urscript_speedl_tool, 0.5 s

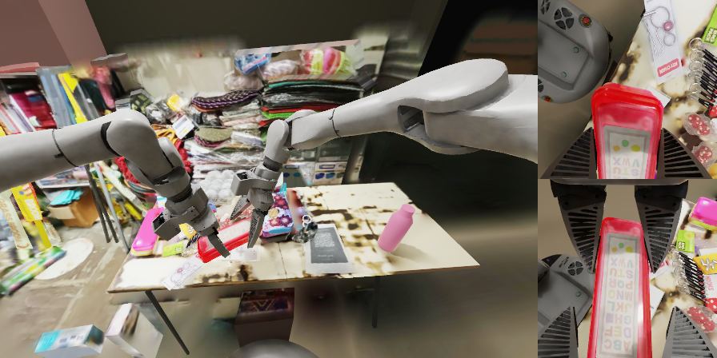R -87 521 414, -39 89 -24, -53 -1 85, 119. L -148 527 373, 21 97 14, -54 0 84, 82. Base. Camera 684, 0 60 80, 100 -1 0

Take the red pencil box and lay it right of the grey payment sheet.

speedl(in_tool([-0.008, -0.003, 0.005, 0.01, -0.01, 0.00]), a=5) # right
rq_move(0) # right
speedl(in_tool([0.000, 0.000, 0.000, 0.00, 0.00, 0.00]), a=5) # left
rq_move(103) # left
set_base([0.000, 0.000, 0.000])
